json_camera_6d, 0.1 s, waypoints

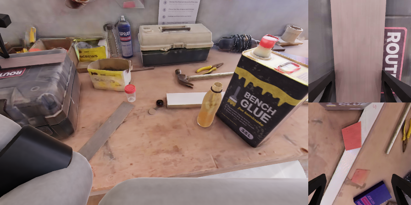R 449 -207 370, -20 62 76, -48 -74 47, 89. L -472 -130 467, 23 63 74, 26 69 -67, 64. Base. Camera 439, 0 -70 -71
{"right": {"position": [0.449, -0.207, 0.370], "rotation": [-0.853, 0.274, -0.444, -0.483, -0.736, 0.474], "gripper": 0.089}, "left": {"position": [-0.472, -0.130, 0.467], "rotation": [0.936, -0.351, 0.006, 0.264, 0.694, -0.670], "gripper": 0.064}, "base": [0.000, 0.000, 0.000]}

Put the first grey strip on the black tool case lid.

{"right": {"position": [0.448, -0.207, 0.370], "rotation": [-0.855, 0.266, -0.445, -0.478, -0.739, 0.475], "gripper": 0.089}, "left": {"position": [-0.472, -0.125, 0.472], "rotation": [0.936, -0.352, 0.005, 0.263, 0.690, -0.674], "gripper": 0.072}, "base": [0.000, 0.000, 0.000]}
